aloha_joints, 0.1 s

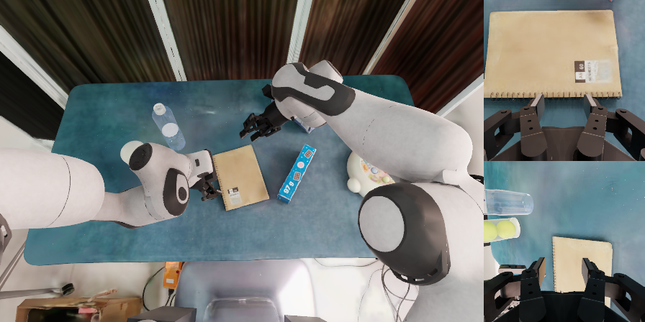R joints -13 47 27 -90 28 120 -71, 634 -4 110, -23 66 -72, 20 -69 -70, 45. L joints 40 28 -51 -146 -16 175 38, 476 102 49, 14 -40 -91, -94 -33 0, 50. Camera 199 -22 869, 41 4 -91, 7 -100 -2
[0.701, 0.487, -0.882, -2.548, -0.286, 3.052, 0.657, 0.58, -0.224, 0.814, 0.470, -1.565, 0.488, 2.102, -1.234, 0.53]

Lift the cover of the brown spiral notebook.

[0.701, 0.487, -0.882, -2.548, -0.286, 3.052, 0.657, 0.59, -0.218, 0.936, 0.455, -1.429, 0.457, 2.063, -1.279, 0.53]
